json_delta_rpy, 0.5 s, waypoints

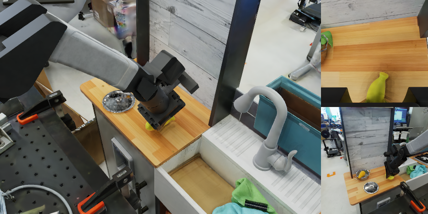R 559 58 17, 49 19 -85, 3 -98 -20, 28. Camera 238 -378 626, 43 56 -71, 79 -61 0

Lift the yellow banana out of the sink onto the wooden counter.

{"arm": {"position": {"x": 4.1, "y": -0.4, "z": -0.8}, "rotation": {"roll": -0.5, "pitch": -0.8, "yaw": 0.1}, "grip": 0.71}}
